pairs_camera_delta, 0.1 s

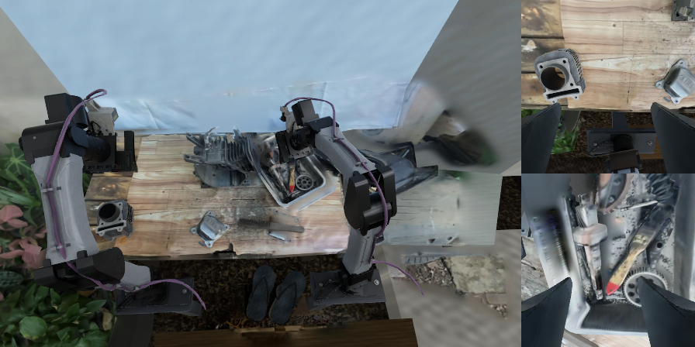R 100 -55 966, -33 14 93, 90 -24 36, 63. L -381 -15 730, -2 3 100, 100 -3 2, 87. Camera 925, 0 -51 -86

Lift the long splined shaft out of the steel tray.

R: position x=-24 y=+3 z=+18 rotation rx=-0.6 ry=-3.2 rz=-0.4 grip=-1
